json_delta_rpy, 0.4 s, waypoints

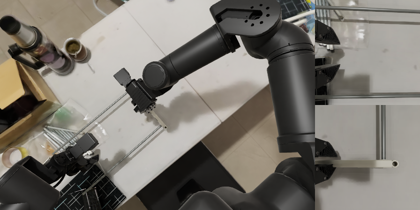R 357 -109 56, 0 0 -100, 5 -100 -1, 14. L 339 174 92, 1 -19 -98, -100 -6 1, 41. Camera 224 -62 872, 13 -10 -99, -62 -78 0

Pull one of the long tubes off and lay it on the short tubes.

{"right": {"position": {"x": 23.7, "y": 46.2, "z": 2.2}, "rotation": {"roll": 0.4, "pitch": -0.3, "yaw": -1.4}, "grip": 0.00}, "left": {"position": {"x": 54.7, "y": -4.3, "z": 1.7}, "rotation": {"roll": 0.6, "pitch": -0.7, "yaw": -1.0}, "grip": 0.37}}
